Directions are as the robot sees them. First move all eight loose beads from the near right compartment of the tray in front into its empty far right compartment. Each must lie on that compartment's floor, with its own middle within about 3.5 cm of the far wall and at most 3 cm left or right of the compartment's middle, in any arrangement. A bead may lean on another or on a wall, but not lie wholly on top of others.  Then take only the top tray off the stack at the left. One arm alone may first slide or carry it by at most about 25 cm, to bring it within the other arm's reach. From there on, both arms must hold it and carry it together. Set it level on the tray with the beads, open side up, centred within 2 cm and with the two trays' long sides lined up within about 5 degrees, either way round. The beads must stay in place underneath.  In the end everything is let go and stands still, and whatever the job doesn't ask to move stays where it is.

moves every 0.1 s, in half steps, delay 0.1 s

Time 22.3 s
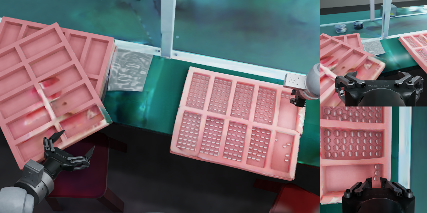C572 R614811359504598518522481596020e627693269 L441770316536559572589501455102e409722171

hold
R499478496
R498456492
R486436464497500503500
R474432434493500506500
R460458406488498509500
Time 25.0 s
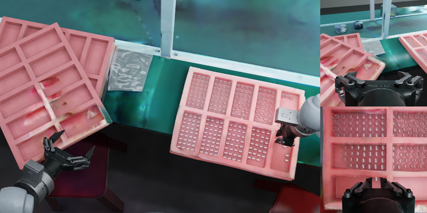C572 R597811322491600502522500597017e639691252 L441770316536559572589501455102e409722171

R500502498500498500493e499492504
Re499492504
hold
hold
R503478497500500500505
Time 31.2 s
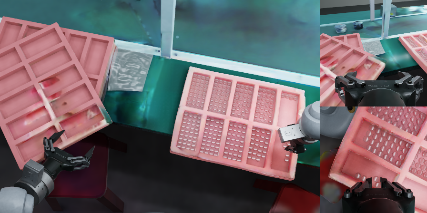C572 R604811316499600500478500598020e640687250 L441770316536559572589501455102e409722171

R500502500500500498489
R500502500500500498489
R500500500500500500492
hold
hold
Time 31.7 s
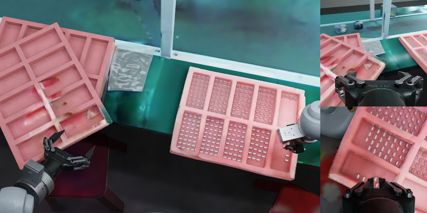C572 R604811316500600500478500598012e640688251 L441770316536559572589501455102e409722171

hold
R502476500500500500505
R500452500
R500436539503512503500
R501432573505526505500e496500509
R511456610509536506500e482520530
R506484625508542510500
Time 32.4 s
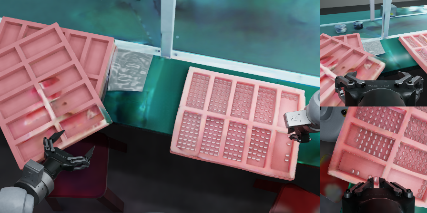C572 R605799325497600502491498600013e639686252 L441770316536559572589501455102e409722171

R513504626508542507500
R515508628508540507500
R509522592505526505500
R511532563502512500500e463542539
R503524526e479530519
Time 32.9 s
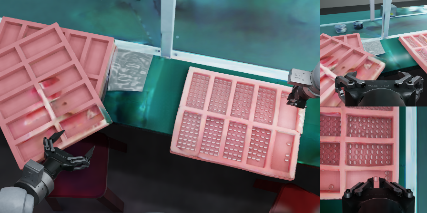C572 R607801353493599509521493598013e630693265 L441770316536559572589501455102e409722171

R496508509
hold
R496498501
R496498501
R496498501
R496498501
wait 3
R493522504
R489546506
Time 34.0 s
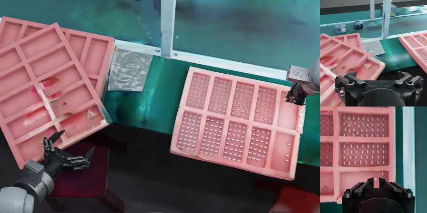C572 R607803355493599508522493597013e628696267 L441770316536559572589501455102e409722171

R493544506
R500528508
R504512511
R504508509
R503504505500500500514
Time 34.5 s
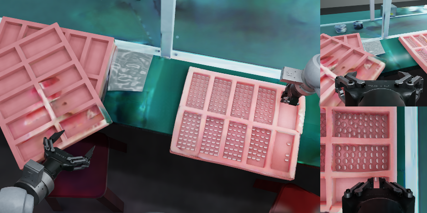C572 R605811357493599508522493597013e624700270 L441770316536559572589501455102e409722171

R502502502500500500507
hold
hold
hold
hold
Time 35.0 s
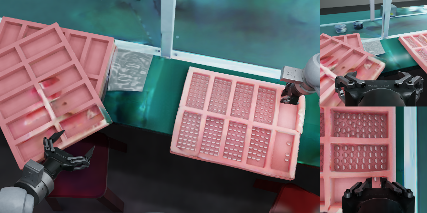C572 R605811358493599508522493597020e624700270 L441770316536559572589501455102e409722171

R505480497
R509458494
R511436465500500498500
R511430434497500497500
R505458401495498495500e560476426
R498486384492498493500e553492423
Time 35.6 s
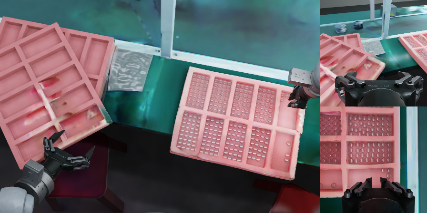C572 R608799348495600507523495597020e632694262 L441770316536559572589501455102e409722171

R489504373491498496500
R492504375491498496500
R496512405493498495500
R496518435
R498522470
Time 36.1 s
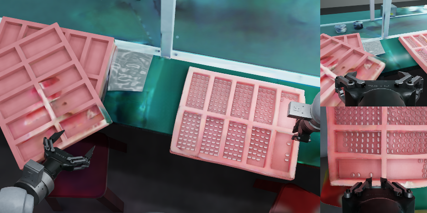C572 R607800321500600500522500598020e641692246 L441770316536559572589501455102e409722171

R501524485
R502514498
R502506500
hold
hold
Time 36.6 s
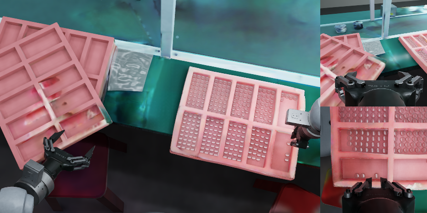C572 R607803318500600500522500598020e642693245 L441770316536559572589501455102e409722171

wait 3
R500522502
R500544502
R502542498
R501528496
R500512500
R498506498
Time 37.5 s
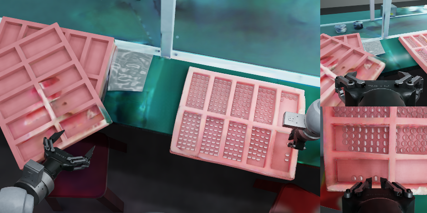C572 R608811319500600500522500598020e641696246 L441770316536559572589501455102e409722171

hold
hold
R500502500500500500489
R500502500500500500489
R500502498500500500492
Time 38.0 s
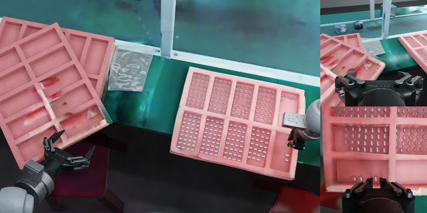C572 R607811319500600500522500598015e641696246 L441770316536559572589501455102e409722171

hold
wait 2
R498478498500500500505
R498456498
R499434535
R502426565506500499500
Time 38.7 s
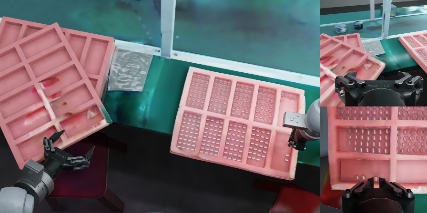C572 R607807318500600499522501598013e641695247 L441770316536559572589501455102e409722171

R506450605510500498500
R510480623510500498500
R511498627508502498500
R512504624508502498500
R511518590
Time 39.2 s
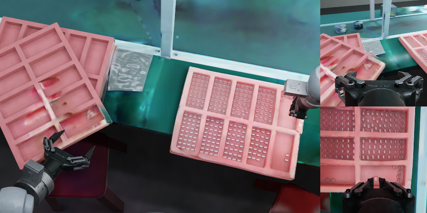C572 R607800345501600505520495598013e633694260 L441770316536559572589501455102e409722171

R508528558e461532539
R508520527e479524519
R502504510
R503496505
R501494504
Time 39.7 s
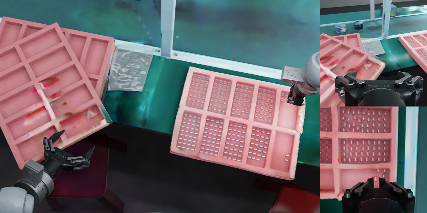C572 R609804354501600507521493597013e626698268 L441770316536559572589501455102e409722171

R501494504
R501496504
R500496502
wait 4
R500522502
R501544504
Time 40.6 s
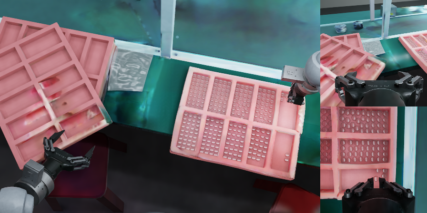C572 R609804355501600507521493597013e626699268 L441770316536559572589501455102e409722171

R501544504
R503528505
R504514509
R504508507
R501504506500500500514
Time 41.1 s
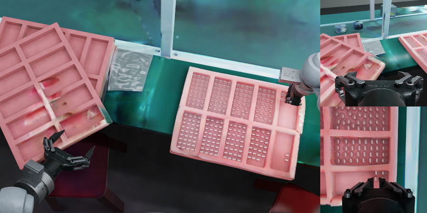C572 R609810357501600507521493597013e623702270 L441770316536559572589501455102e409722171

R500504502500500500507
hold
hold
hold
hold
R500482498
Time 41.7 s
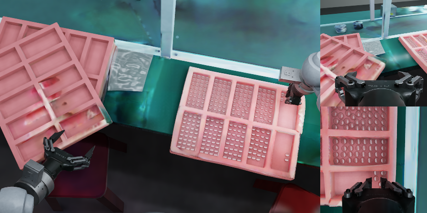C572 R609811357501600507521493597020e623701270 L441770316536559572589501455102e409722171

R502460498
R500438471
R496428444498500500500
R491454410
R487484392496498501500
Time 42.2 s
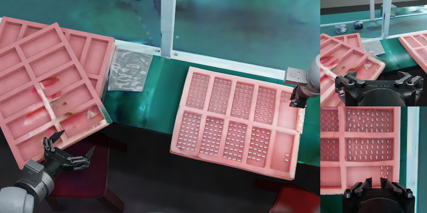C572 R609799349501600506522494597020e630696263 L441770316536559572589501455102e409722171

R486502378492498502500
R487500382494498501500
R489502384494498501500e539504416
R487508382e535508415
R485514411
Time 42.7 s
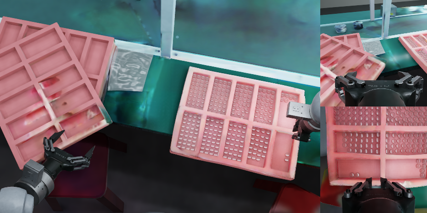C572 R607799320501600501522499598020e642694244 L441770316536559572589501455102e409722171

R489516439
R496520470
R499522488
R501514496
R500506498
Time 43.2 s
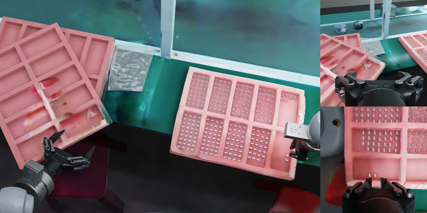C572 R605803309500600501521499598020e645695236 L441770316536559572589501455102e409722171

hold
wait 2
R500522500
R500546500
R499542496
R501528496
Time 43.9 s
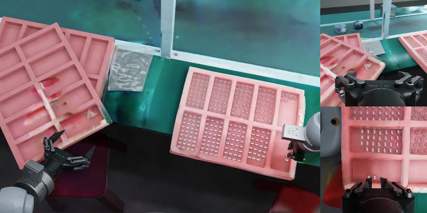C572 R605808310500600501521499598020e644697237 L441770316536559572589501455102e409722171

R500512500
R500508500
hold
hold
R500502500498500500489
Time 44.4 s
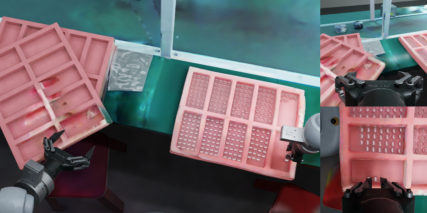C572 R605811309500600501522499598020e644699238 L441770316536559572589501455102e409722171

R500502500498500500489
R499500496498500500493
R499500494
R499500494
R499500496
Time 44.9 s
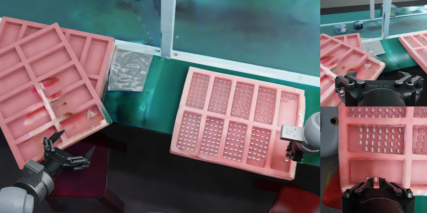C572 R605811310500600500522500598013e644698238 L441770316536559572589501455102e409722171

R499480496500500500505
R498460498
R503438534
R508424564506500499500
R516448603510500498500
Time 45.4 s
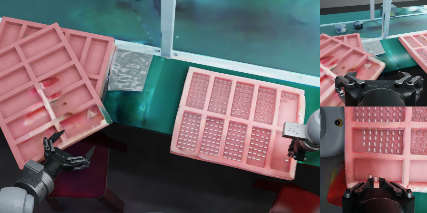C572 R605803311500600499521502598013e643696239 L441770316536559572589501455102e409722171

R522480620510500498500
R526494621508502498500
R526492623508504498500
R526500621508504498500
R525510617506502499500
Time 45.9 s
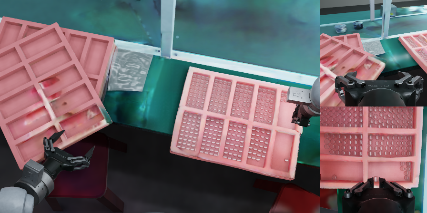C572 R609800336500600504521496598013e637696253 L441770316536559572589501455102e409722171

R520520586e453528557
R516526556e463528539
R507516525
R505502513
R502496510
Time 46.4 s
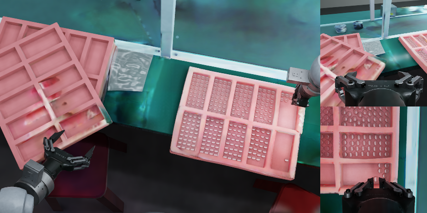C572 R612804353501600506521494598013e628701266 L441770316536559572589501455102e409722171

R500496508
R500496508
R500496508
R501496506
R501498504
hold
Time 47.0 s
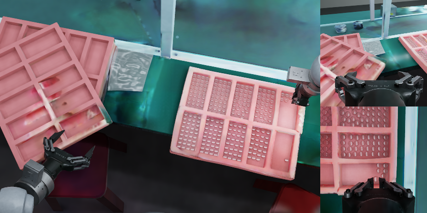C572 R612804354501600506522494597013e627701266 L441770316536559572589501455102e409722171

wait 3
R500520502
R501542504
R500542502
R501528504
R501514506
R503510503
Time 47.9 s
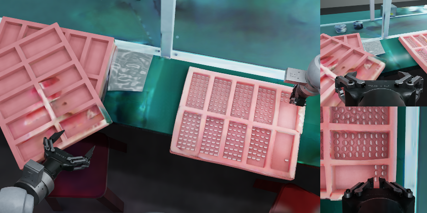C572 R612810356501600507522493597013e625704268 L441770316536559572589501455102e409722171

R502506502500500498514
R500504500500500498507
R498502498
hold
hold
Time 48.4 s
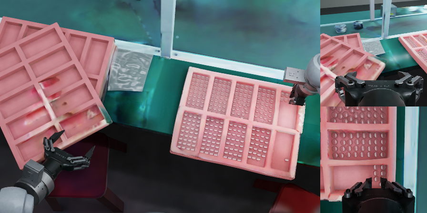C572 R613811357502600507522493597020e624705269 L441770316536559572589501455102e409722171

hold
R499480496
R499456494
R494436464
R490432433498500498500
R479460400495498497500
R472486387495496495500
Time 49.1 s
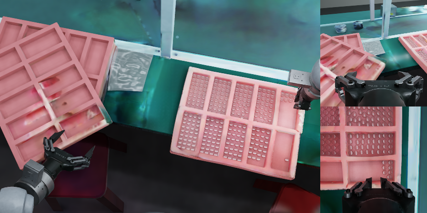C572 R612799347503600505523494597020e632698261 L441770316536559572589501455102e409722171

R471500373491496496500
R471498375491498496500
R474502377493498497500
R471506375493498497500
R480514404494494501500
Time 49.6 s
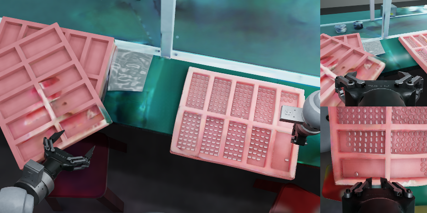C572 R606799317507600499522499598020e641697244 L441770316536559572589501455102e409722171

R488510453500500498500e488648423
R491512465e477670419
R491520469500510502500e478630433
R498528472498508502500e487566460
R496518489
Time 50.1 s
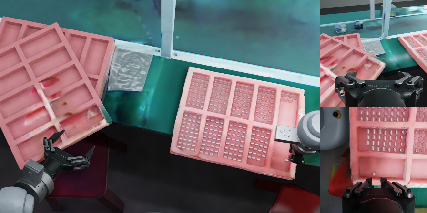C572 R604802306509600498521500598020e641714231 L441770316536559572589501455102e409722171

R496504501
hold
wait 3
R502522498
R502544498
R501542496
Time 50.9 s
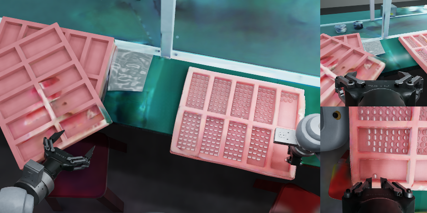C572 R604806305509600499521499598020e641716230 L441770316536559572589501455102e409722171

R501528496
R502514498e503490505
R502508498e506484507
R506502499
R506502499
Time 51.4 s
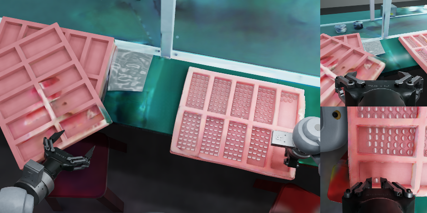C572 R603811305508600498521500598020e640717231 L441770316536559572589501455102e409722171

R506502499500500500489
R504502499500500500489
R503502497500500498493
hold
hold
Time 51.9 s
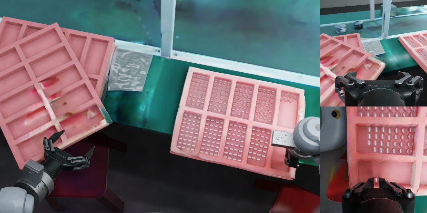C572 R604811305508600499521500598012e640716231 L441770316536559572589501455102e409722171

hold
R498478498500500500505
R494456499
R499434541
R501428573504500501500
R516452611508500500500
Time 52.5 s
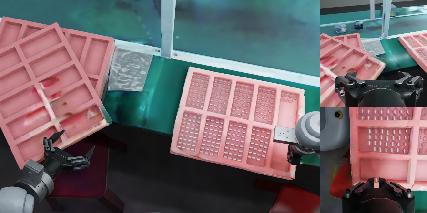C572 R604803307509600497521501598012e640715233 L441770316536559572589501455102e409722171

R525480626510500500500e477486576
R531494624508502498500e472484582
R535492625505502497500
R531500624506502499500
R528508623506502499500
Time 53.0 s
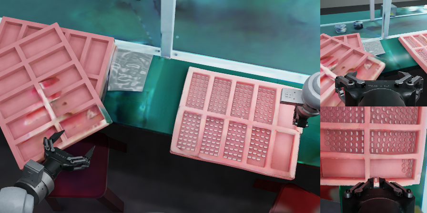C572 R610800337510600503520496598012e633713252 L441770316536559572589501455102e409722171

R521520590
R513526561e467490548
R508516529e487488523
R507498513
R499494506
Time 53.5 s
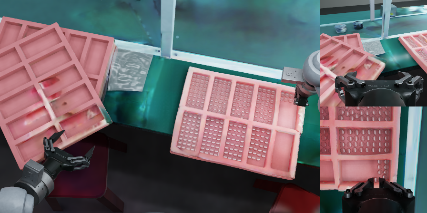C572 R614805353510599504521494598012e624713265 L441770316536559572589501455102e409722171

R497496505
R495496505
R497496505
R497496505
R497498503
R498498502
hold
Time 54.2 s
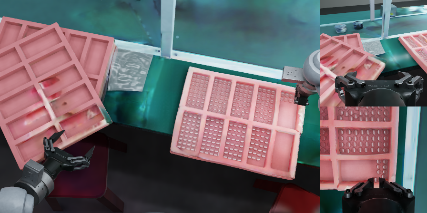C572 R614804354510599504521494598012e624713265 L441770316536559572589501455102e408722171

hold
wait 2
R502522502 L478500513498506502460
R502542502 L457500528495512505460
R506542499 L417500551491516508460e391468585
R508530500 L395500565488522511471e370442612
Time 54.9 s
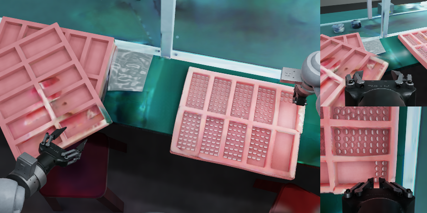C572 R614807355510599505521493598012e623714265 L437770318539560570587502450072e403722175

R509514504 L378504571487524515483
R505510503e499488506 L378502571488524513493
R503506503500500500514e503484505 L376502571488522511500
R508500500500500498507 L374504572486522511500e436428630
R503484497 L372504572486522513500e452426637
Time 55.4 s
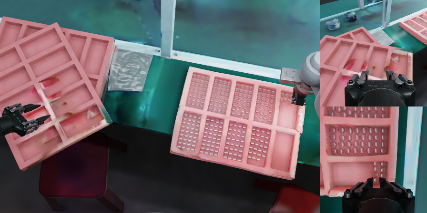C572 R615811356510599505521493598018e622713267 L410769337549572549569502428044e375705211

R501470496 L372502572488522513500
R504448489504500511500 L383520574488522513500
R508438480510498520500 L392536578486520513500
R522456479510500520500 L436546557490510508500
R515480483509498521500e539484455 L472554533493500506500
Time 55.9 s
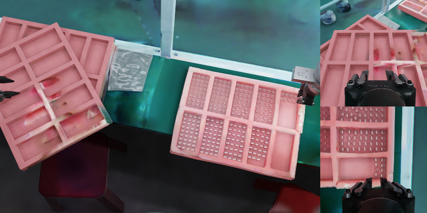C572 R616801354500600509521491597019e628710261 L386772357551580531550501414044e368687248

R507500486504500511500e521488475 L491542504
R512502491 L494514499
R497500497 L496502501
hold
hold
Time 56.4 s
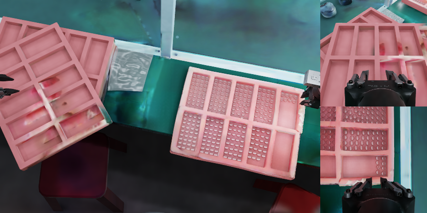C572 R617799352493599513521489597019e632708256 L384778359550582528550499414044e370682258

hold
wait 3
R483496497498500502523 L507514503
R468490495499500504523 L516528507
R435478491502498508516 L522540508
R408468489501498512500 L526544509
